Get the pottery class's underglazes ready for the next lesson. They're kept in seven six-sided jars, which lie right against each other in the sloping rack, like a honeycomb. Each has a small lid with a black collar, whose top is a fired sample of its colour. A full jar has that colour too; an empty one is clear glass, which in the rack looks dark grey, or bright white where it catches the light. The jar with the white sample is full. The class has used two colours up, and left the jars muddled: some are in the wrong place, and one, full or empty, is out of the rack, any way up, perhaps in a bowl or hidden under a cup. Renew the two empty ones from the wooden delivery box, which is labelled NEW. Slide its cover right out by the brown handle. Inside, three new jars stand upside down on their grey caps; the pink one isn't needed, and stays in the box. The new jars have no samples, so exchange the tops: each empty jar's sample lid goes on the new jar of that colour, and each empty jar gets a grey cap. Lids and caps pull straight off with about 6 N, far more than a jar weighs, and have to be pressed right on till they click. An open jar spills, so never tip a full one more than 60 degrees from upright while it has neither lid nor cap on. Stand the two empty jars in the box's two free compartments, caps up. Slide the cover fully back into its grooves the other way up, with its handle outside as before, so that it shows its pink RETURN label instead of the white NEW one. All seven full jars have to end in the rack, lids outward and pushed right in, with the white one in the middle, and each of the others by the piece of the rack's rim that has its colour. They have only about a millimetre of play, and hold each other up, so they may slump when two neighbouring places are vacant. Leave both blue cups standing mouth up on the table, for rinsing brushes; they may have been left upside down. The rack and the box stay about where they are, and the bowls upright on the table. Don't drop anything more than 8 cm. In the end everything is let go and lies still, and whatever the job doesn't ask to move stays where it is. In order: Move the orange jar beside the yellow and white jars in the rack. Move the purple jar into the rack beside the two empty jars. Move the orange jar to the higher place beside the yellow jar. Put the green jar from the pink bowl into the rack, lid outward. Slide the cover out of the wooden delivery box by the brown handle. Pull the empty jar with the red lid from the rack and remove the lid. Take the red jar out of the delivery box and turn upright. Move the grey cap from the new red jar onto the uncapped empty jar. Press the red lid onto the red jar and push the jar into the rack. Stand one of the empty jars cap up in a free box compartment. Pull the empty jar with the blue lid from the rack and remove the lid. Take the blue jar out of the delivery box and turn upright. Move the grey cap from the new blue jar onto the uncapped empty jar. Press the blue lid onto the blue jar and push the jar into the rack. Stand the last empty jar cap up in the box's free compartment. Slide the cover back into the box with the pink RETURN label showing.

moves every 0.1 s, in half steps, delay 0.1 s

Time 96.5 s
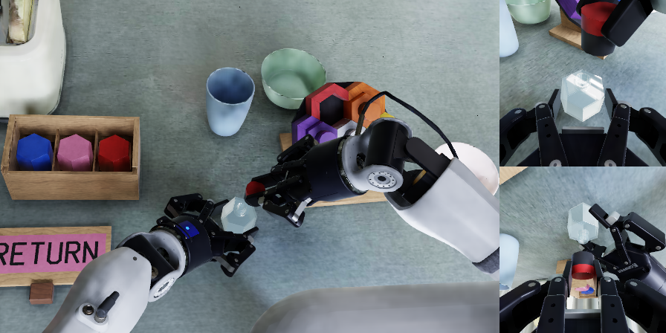C557 R526685358438576518473500404027e610648307 L523708361562550560430501571062e465654271

R560496486500512500490 L478476482
R543528489500510500490 L478476480500500500493
R533556491500508500490e529504477 L476472477500500500493
R531570489498508498490e523504476 L472472477500500500495
R523566492500506498490 L462464480
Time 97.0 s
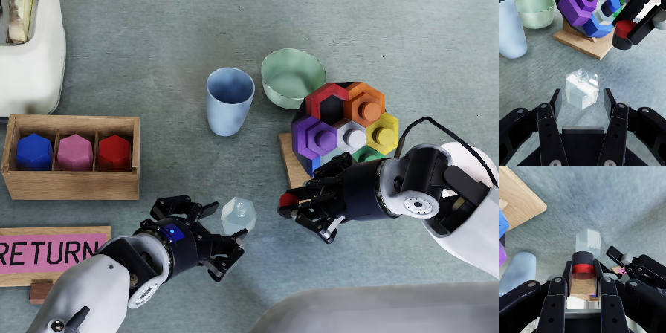C557 R537690356439576524464501407027e620650300 L518701355562550560430501571057e458652265

R513562493500506500490 L451454485
R509556493 L451456489
R503538494 L450456495
R498526496 L448454498
R496524498 L443450502
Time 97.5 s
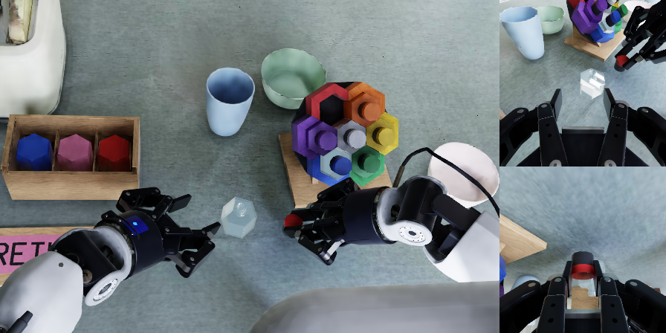C557 R541703356440576527461502408027e620651297 L505689353562550560429502571057e447647260

R496516496 L462470502
R498516496 L461470504499496492500
R498522498 L455458505498494482500
R496518496 L461468506499494488500
R496506496498500500515 L467476507496492483500
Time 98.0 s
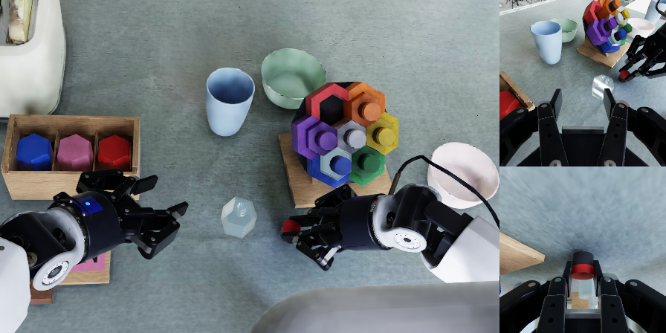C557 R541708356440576527461502408027e620652297 L495681354564546562428508569057e441642258

R496502498500500500515 L465470508493488471500
R496476498500500500513 L457468511491484467500
R496452498 L459472510491484469500e481482494
R500448502 L461474510489482471500e482482496
R502458504e503502494 L462476512487482472500
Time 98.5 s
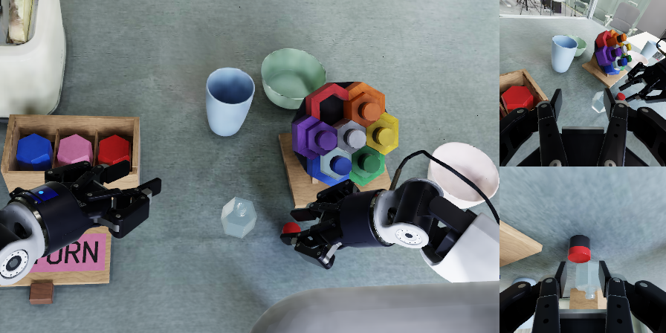C557 R540702355441576526461501408040e620652297 L486673356566533567425532558057e438640256

R502476502e499504494 L466478512487480472500
R498492500 L466480512485478474500
L471482511485478474500
L474482513484478476500
L478486514482478478500
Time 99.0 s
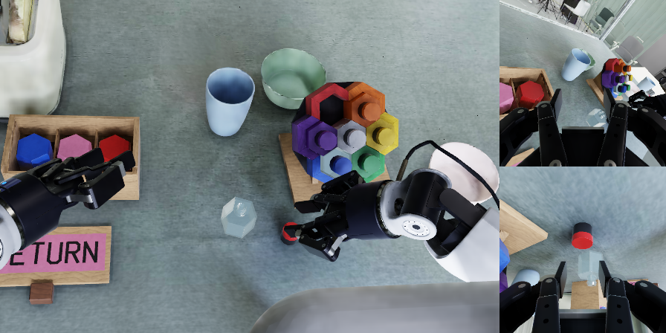C557 R541698355441576527461502408040e620652296 L478668359559528575426557537057e437639254

L483486512480478480500
L485488512480476482500
L486490515480476482500
L488492515480476484500
L490492515477474485500
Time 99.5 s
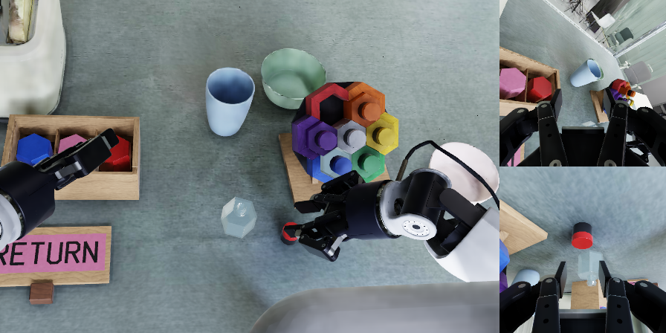C557 R540698355441576527461502408040e620652296 L472666363547534582432573508057e438639253

L494492515477474487500
L496494518479476490500
L498496518479476492500
L500496518477474493500
L502496518477474493500
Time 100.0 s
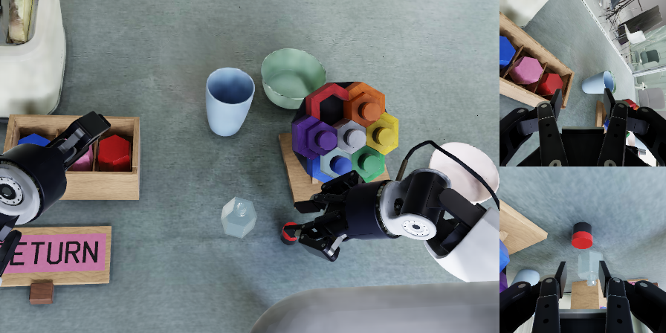C557 R540698355441576526461502408040e620652296 L469667366530550581441577474057e441642257

L504498521478476496500
L506502521478476496500
L508502521476476497500
L510504521476476497500
L508504521476476499500
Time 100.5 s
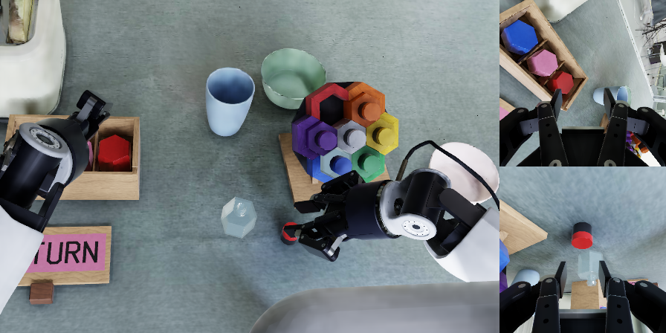C557 R540698355441576526461502408040e620652296 L470669369515567573453570446057e445643269

L488514515467468505500e419366602
L480522514459462508500e450380609
L474524513455458509500e480396612
L474522515455456511500e504416609
L482518518459460510500e525434601
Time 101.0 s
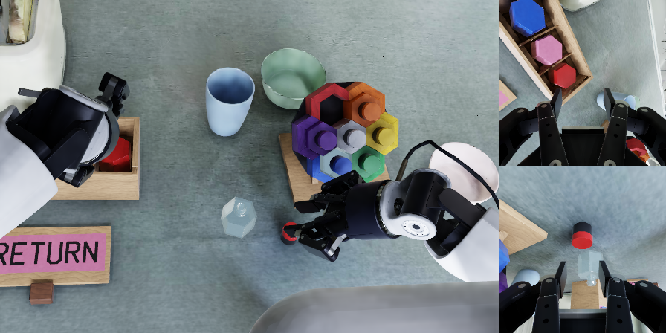C557 R540698355441576526461502408040e620652296 L473674372504581559466557425057e437627286

L495514524463464506500e540452591
L507510527472472503500
L512514523474476499500
L512522515474476497500
L508522517476476497500
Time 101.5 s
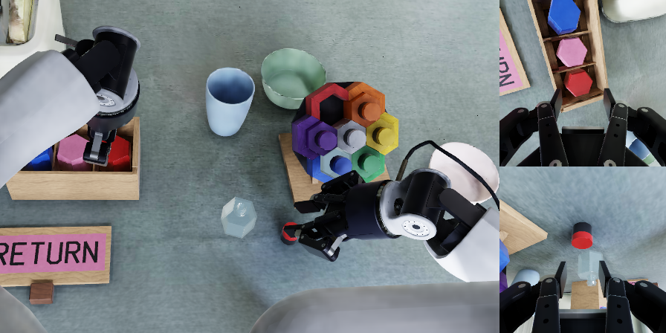C557 R540698355441576526461502408040e620652296 L472680375489595529491528405057e447618305

L509514511484488498500e530470537
L505508511488490497500e525472531
L501510510488488497500
L503512508488488497500
L506508505492492497500
